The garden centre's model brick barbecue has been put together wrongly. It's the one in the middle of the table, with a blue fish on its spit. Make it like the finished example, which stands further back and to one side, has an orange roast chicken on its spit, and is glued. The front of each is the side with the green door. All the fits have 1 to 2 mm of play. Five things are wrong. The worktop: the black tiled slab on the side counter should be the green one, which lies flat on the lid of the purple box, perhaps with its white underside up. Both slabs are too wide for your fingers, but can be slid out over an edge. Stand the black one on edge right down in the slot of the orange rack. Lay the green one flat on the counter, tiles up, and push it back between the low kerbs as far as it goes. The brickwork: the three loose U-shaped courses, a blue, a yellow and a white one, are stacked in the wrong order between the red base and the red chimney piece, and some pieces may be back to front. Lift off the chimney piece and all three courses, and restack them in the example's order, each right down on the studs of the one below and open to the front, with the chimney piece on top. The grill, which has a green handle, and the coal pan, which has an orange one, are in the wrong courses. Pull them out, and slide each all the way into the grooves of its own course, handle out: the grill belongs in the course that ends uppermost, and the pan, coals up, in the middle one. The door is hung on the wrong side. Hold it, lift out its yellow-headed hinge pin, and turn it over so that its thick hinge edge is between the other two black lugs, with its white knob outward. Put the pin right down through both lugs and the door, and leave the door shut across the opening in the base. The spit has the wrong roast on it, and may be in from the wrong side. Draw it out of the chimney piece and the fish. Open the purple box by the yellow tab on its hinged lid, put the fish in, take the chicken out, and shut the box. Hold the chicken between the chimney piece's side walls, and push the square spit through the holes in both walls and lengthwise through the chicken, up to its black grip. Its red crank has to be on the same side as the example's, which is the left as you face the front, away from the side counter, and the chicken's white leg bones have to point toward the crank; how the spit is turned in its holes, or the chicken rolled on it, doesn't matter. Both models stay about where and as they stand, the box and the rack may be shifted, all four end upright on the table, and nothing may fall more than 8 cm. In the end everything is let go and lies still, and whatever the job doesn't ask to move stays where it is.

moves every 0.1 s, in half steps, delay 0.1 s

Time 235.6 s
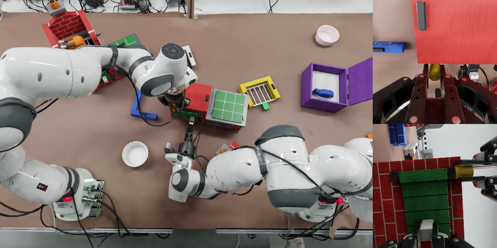C571 R509741340518499598501400499019e565644272 L488727345496599488598501479019e400603298

L504500500
L504500500
L504500500
L504500500
L504500498
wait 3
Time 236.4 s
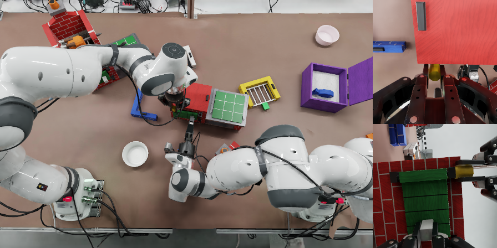C571 R509741340518499598501400499019e565644272 L488727345496599488598502479019e400603298

L504500498500500500517
L504500498500500500517
L504500500500500500517
L502500500500500500511
L498496504
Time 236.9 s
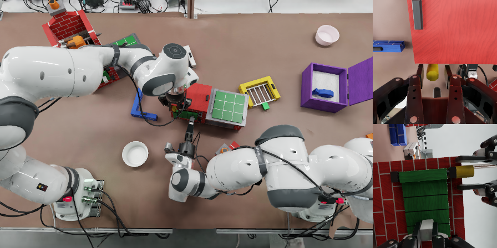C571 R509741340519499598501400499019e565644272 L489728344496599487598501479036e400604299

L494494506
L492492506
L492494504
L492494502
L492494500
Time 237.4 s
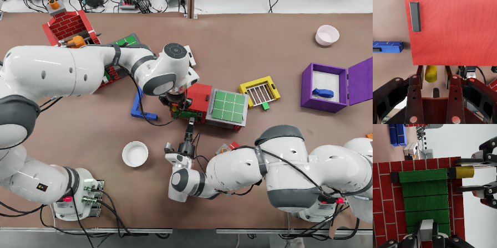C571 R508741340519499598501400499019e565644272 L489728345496599487598501479036e401604299

L492494500
L494472502
L494448506
L494430506
L496420506
L496430500
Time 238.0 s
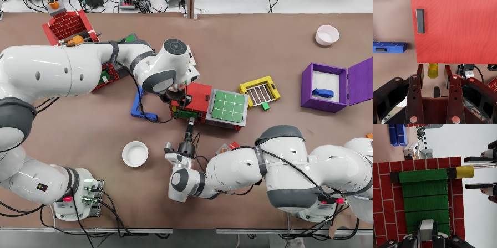C571 R508741340519499598501400499019e565644272 L489722347495599489598502479036e400603297

L496442496
L492462492494500496500
L490476492492500496500
L470490498490498494500
L450500504490498494500
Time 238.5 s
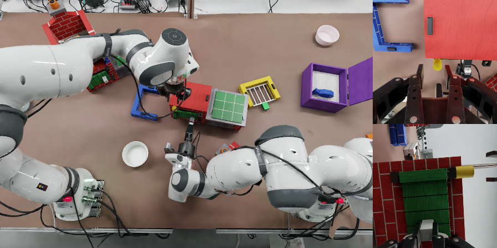C571 R508741340519499598501400499019e565644272 L487713350495600492598504481036e397601293

L412514521492494494500
L378526533496492494500
L356544545500492492500
L346558549504492492500
L358580543508498494500
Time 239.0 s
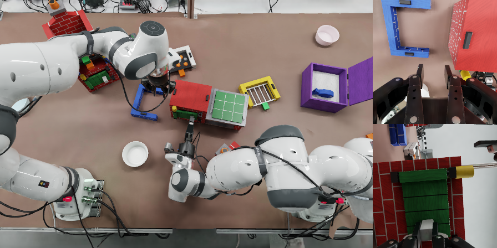C571 R508741340519499598501400499019e565644272 L470717359495599490599503485036e393599292

L376598535510502496500
L400610527510508498500
L416614527510512498500
L438604522506514496500
L454598522504514496500
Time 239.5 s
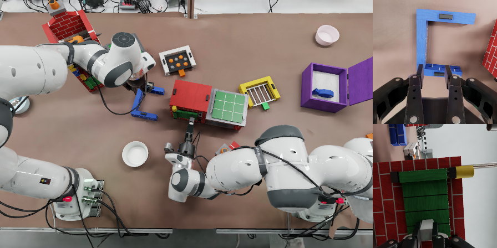C571 R508741340519499598501400499019e565644272 L447734368496600498599504486036e389599293

L466582520502512494500
L476570516500510494500
L484556512500508494500
L486546508500508496500
L490536506500508496500
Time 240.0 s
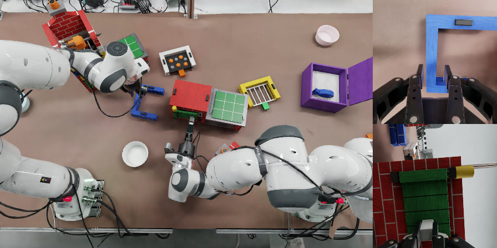C571 R508741340519499598501400499019e565644272 L441746372498600500598502482036e389602301

L492530502500506496500
L494522500500506496500
L496518498500506496500
L496516498
L496514496
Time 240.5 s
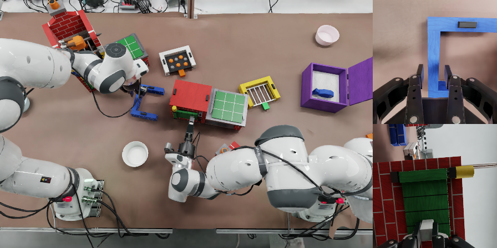C571 R508741340519499598501400499019e565644272 L440749373499600500598501480036e389603303

L496514496
L498514496
L500510496
L502506498
hold
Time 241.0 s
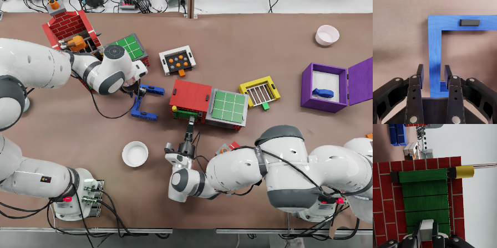C571 R508741340519499598501400499019e565644272 L439750372500600500598500478036e389603304

hold
L502496500
L502496500
L502496500
L502496500
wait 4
L502514500500498500513
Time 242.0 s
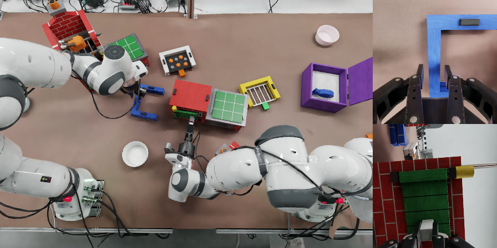C571 R508741340519499598501400499019e565644272 L439751372500600500598500478036e389603304

L502530500500498500513
L502534500500498500512
L500544500
L498546500
L496542502
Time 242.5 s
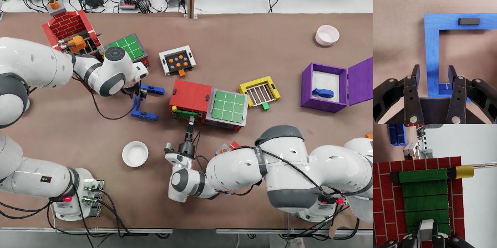C571 R508741340519499598501400499019e565644272 L440753372501600500598499478048e389604306

L496536504
L498532504
L498530506
L500528506
L500526506
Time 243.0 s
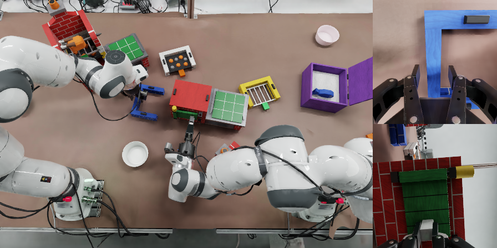C571 R508741340519499598501400499019e565644272 L439758371502600499598498478048e389606310

L502526506
L502522506
L502518506
L502514506
L502512508
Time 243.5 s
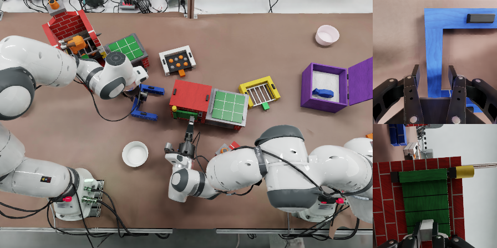C571 R508741340519499598501400499019e565644272 L439760371502600499598498478048e390607311

L504512506
L504510504
L502506502
hold
hold
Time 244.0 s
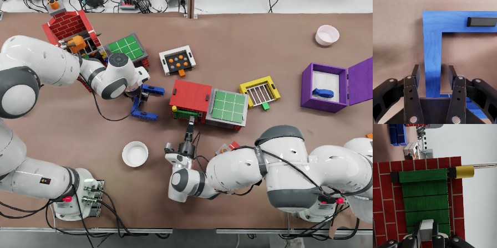C571 R508741340519499598501400499019e565644272 L440762372500600500598500479048e391608312

L498496500
L498496500
L498496498
L498496498
L498496498
L498496498
L498496498
L498496498
R500500500500500500518 L498496498500500500460
R500500500500500500518 L498496498500500500460
R500500500500500500518 L498496498500500500460
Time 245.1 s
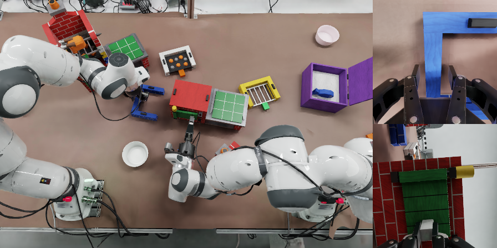C571 R508741340519499598501400499022e565644272 L440762372500600500598500479040e391608313

R500500500500500500511 L498496498500500500468
L498496498500500502477
L498496498500500502477
L498496498500500500477
L498496498
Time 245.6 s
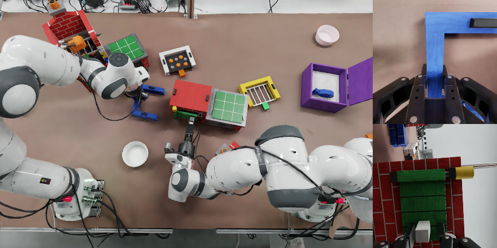C571 R508741340519499598501400499036e565644272 L440762372500600500598500479023e391608312

L498496498
L498496498
L498496498
R496502478 L498480498
R492502454 L498466498
R490500438 L498446496
R489498428 L500432496
R502492440496504504500 L504432498498502500490
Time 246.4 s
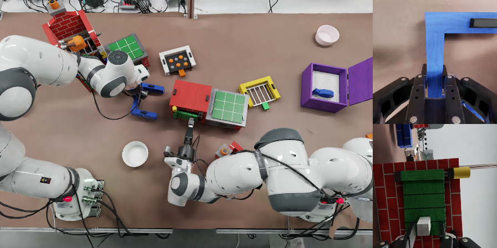C571 R507740333518499598501400499036e565643269 L440756373499600501598501479023e390606309

R516488458492506508500 L506438500
R546466482482514518500 L514444512496508498490
R572442497474518528500 L520450522496512496490
R612414507462524540500 L536438542496518496490
R640396513452528548500 L548424560496522496490
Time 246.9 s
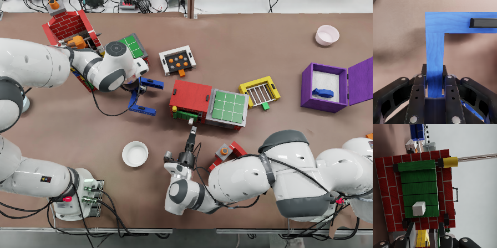C571 R512736328526508596508401506036e570636268 L440746375498600502597503476023e389602302

R662382515446530554500 L567408574496530496490
R674374515446530556500 L577398579494534494490
R682376513448530556500 L591394577494542494490
R684380511450530552500 L599398573492546494490
R684388511452528548500 L612410561492554492490
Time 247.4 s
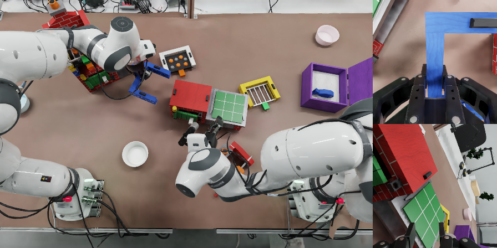C571 R537716330538549578543416532036e602605273 L448727387496600503590505457023e389602301

R680392513454528544500 L624422551490560492490
R680400519456528540500 L634448533490566492490
R678406525458528536500 L640468519488568494490
R676416531460528528500 L648484501490576496490
R674424535462528522500 L652490489490582496490
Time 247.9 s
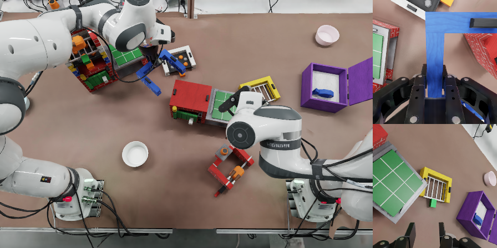C571 R570696334537579548569442542036e646595261 L466710391498600503568504426023e392604304

R676434541464526514500 L652492479492586498490
R678442547466524508500 L650492471492586498490
R676450551470522506500 L634494471492578498490
R676452555472520506500 L622496471492572498490
R674450559476518508500 L602500477492562498490
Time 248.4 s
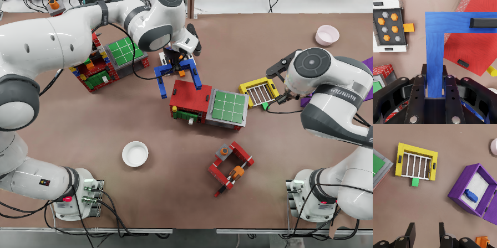C571 R606684344534592519582461543036e669601251 L492704382498600503518503402023e399608309

R674446563478518510500 L588504481494554496490
R674446569482516514500 L574508485494544496490
R677446571484514514500 L564510490494536498490
R679448575488512514500 L556512492492530498490
R683448577490510514500 L552512494492526498490
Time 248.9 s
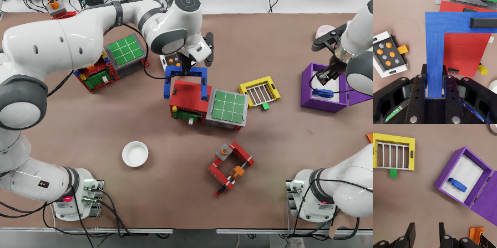C571 R634678355523597504589477540036e673603247 L501702377499600503494503400023e403611311

R685452579492512514500 L546514498492522498490
R687458581492514512500 L542516500494518498490
R689470579490520512500 L538524502494516498490
R689480577490524512500 L536532502494516498490
R689496573492534514500 L534548504492514498490
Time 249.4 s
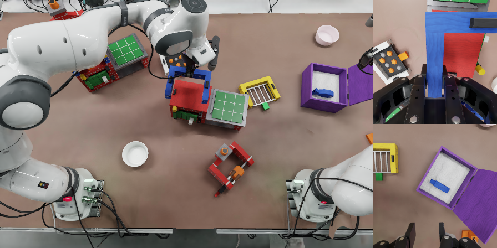C571 R667674367505600499594496535036e676604250 L505701375499600503484503401023e404612312

R690506569494542512500 L532562506492510498490
R678520559496550510500 L532570508492508496490
R668530547496554508500 L532574508494508496490
R642532535496550502500 L530570510496506494490
R622530525496546498500 L526564508496506496490
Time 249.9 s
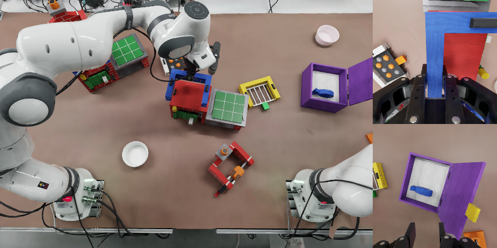C571 R700681376483598499598517505036e671600264 L506709374498600501481501402023e406614314

R594520517496538494500 L524556506496504496490
R576514511498534492500 L520548506496504496490
R558504510498526492500 L520542508
R548500506498522492500 L520540508
R538494506498518492500 L518536508
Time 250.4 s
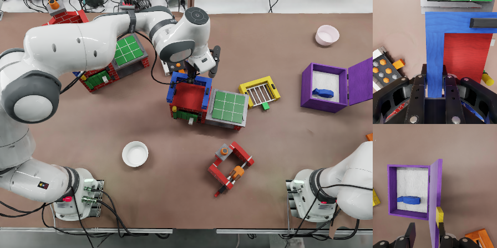C571 R712688376479598502597521488036e668599272 L507713374498600501480500402023e406616316

R532490508498518492500 L518532508
R524484510500514490500 L518530508
R520480510500510490500 L518530508
R516478510500508490500 L518530508
R516478506498508490500 L516528506
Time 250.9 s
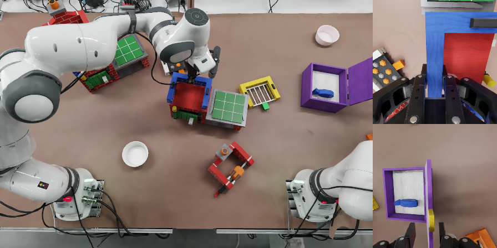C571 R714690376479598503596521483036e669599273 L507714374499600500480500402023e407617316

R516478506498508490500 L514520504
R516478506498508490500 L510508504
R514480504498506490500 L508496506
R510486502498504492500 L506490506
R506492500 L502490504
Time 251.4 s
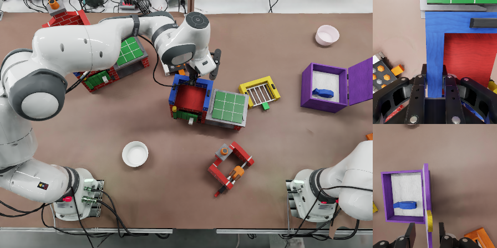C571 R716688378482598504596519480036e668599274 L509718375500600499479499402023e408619318

R502498496 L498494500
R500502496 L494498498
R500502496 L494500496
R498504498 L494500496
R496504498 L496500498
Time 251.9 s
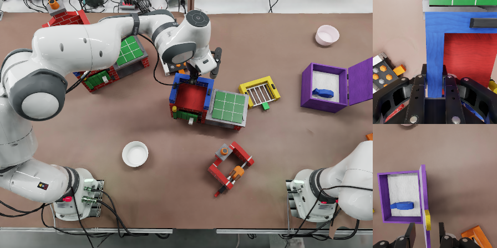C571 R717687377485599503596516479036e666598275 L510717375500600500479500402023e408619318

R494504500
R494504500
R494504500
R496504500
R496502502
hold
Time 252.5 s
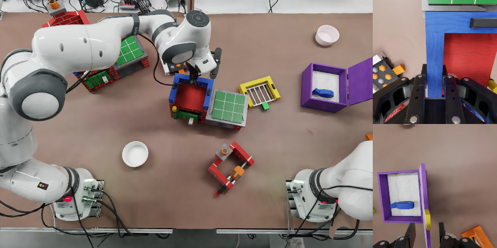C571 R716687377484599503596516479036e666598275 L509717375500600499479499402023e408619318

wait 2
L500504500
L500510500
L500514500
L500518500
L500522498
L500524498
L502524498
L502524500
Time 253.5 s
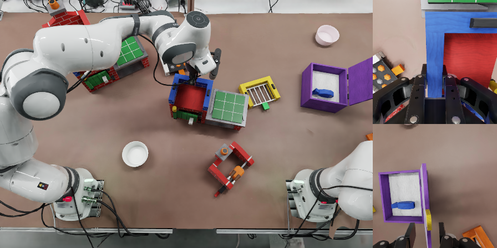C571 R716687377483599503596517479036e666599274 L509719375499600499479499402023e408619319

L504520500
L504516500
L506512500
L506510500
L506510500
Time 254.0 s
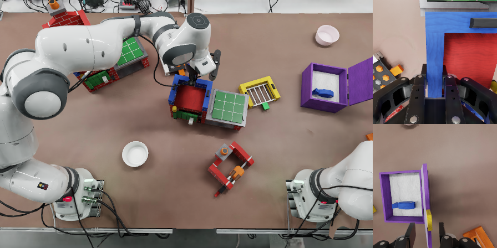C571 R716687377483598503596518479036e667599274 L508720375499600499479498402023e408620319

L506510500
L504510500
L500508498
R504500498 L500504498
R504500498
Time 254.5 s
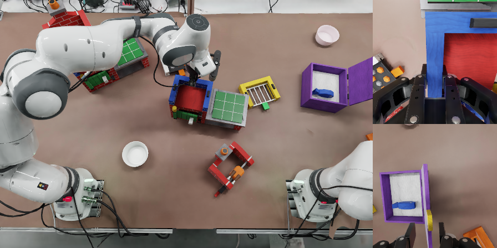C571 R716687377483598503596518479036e667599274 L509721375499600499478499402023e408620319

R504500498
R504500498
R504500498
R500518500 L500500498500498498525
R498538500 L500500498500498498525
R494552500 L500500498500498498525
